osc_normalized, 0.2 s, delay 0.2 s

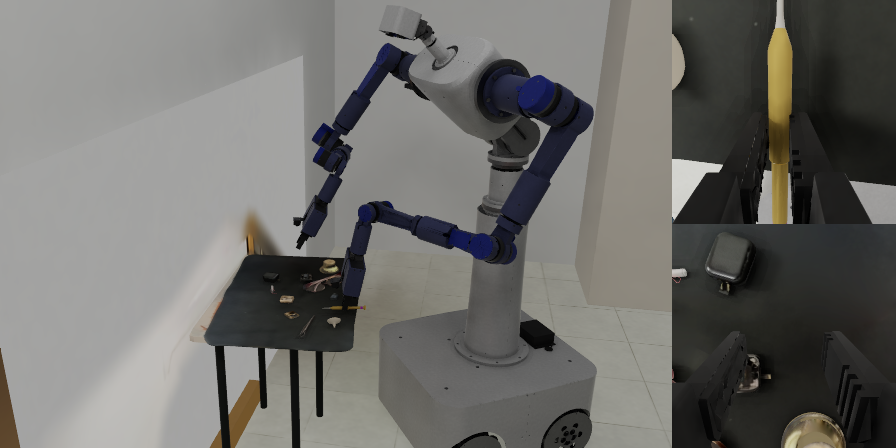R 438 -225 110, 44 -16 -88, -33 -94 0, 33. L 401 93 32, 19 -7 -98, -31 -95 0, 9. Camera 1007 1675 898, -32 -88 -34, -94 34 0

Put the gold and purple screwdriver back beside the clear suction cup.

[0.000, 0.000, 0.000, 0.000, 0.000, 0.000, 0.20, 0.006, 0.007, 0.000, 0.009, 0.009, 0.009, 0.94]
